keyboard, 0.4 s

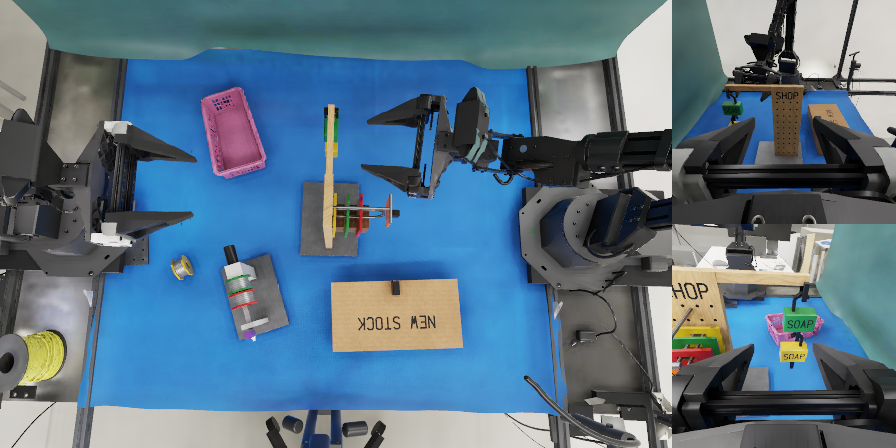R 63 578 236, -98 14 15, 14 -9 99, 65. L -190 480 140, 100 6 0, 0 -1 -100, 65. Camera 771, 1 98 19, 100 -1 0

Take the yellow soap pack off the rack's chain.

R> a17 f39 w12 k3 q4
